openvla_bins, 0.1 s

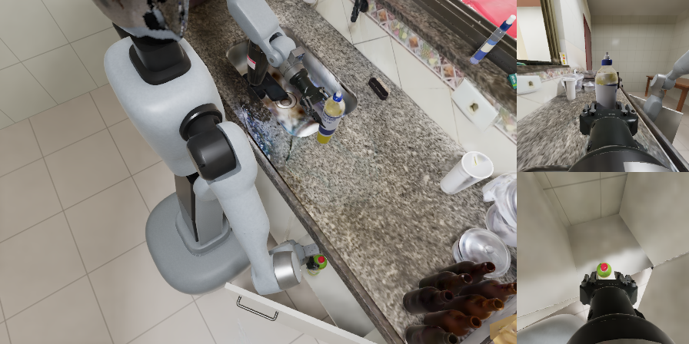R 256 383 1403, 48 31 82, 19 88 -44, 52. L 229 -161 1019, 52 82 -22, -85 48 -24, 52. Camera 999, 0 -45 -89

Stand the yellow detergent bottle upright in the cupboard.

116 122 109 130 127 120 130 128 128 128 128 128 128 30
